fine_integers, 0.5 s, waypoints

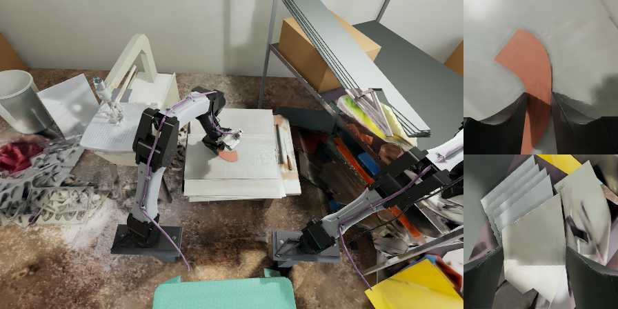R 144 -670 199, -41 -46 -79, -81 59 8, 74. L 328 44 58, -35 -44 -83, -79 62 0, 29. Camera -173 2 879, 51 0 -86, 3 -100 2
14434,-67046,19862,11695,-22182,2977,7402,32773,4388,5797,11330,-23275,3385,2880

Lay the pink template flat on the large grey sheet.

14675,-67316,23505,11775,-22164,3062,3324,33667,4182,9110,11368,-23425,3361,0
